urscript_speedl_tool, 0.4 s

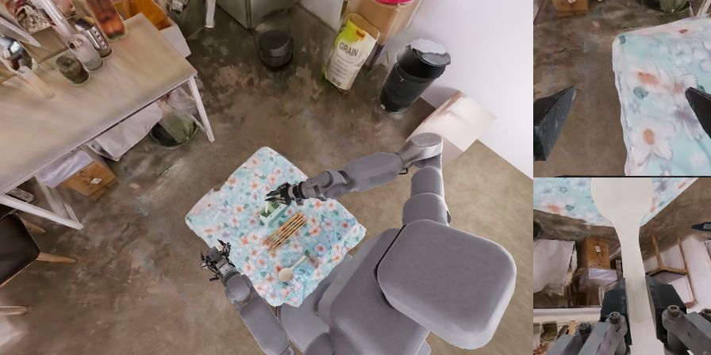R 2 1071 366, -77 64 6, -9 -2 -100, 18. L -255 1241 194, -54 59 60, 77 4 64, 88. Camera 1392, 0 92 39, 100 0 0

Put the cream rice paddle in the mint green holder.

speedl(in_tool([0.056, 0.000, 0.049, 0.00, 0.00, 0.00]), a=5) # right
rq_move(255) # right
speedl(in_tool([0.000, 0.000, 0.000, 0.00, 0.00, 0.00]), a=5) # left
rq_move(0) # left
